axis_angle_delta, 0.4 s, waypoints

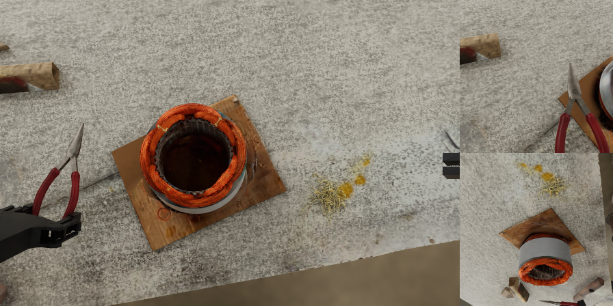R 298 -203 294, 18 80 -57, -98 22 0, 6. L 304 221 138, 31 -20 -93, -28 -95 11, 50. Camera 215 13 777, 23 -2 -97, -8 -100 0

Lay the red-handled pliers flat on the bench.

right position: 0.1 0.0 0.1; rotation: -0.77 0.63 0.07 0.5
left position: -0.6 5.1 -9.5; rotation: 0.48 -0.71 -0.51 9.6; gripper: 3.0
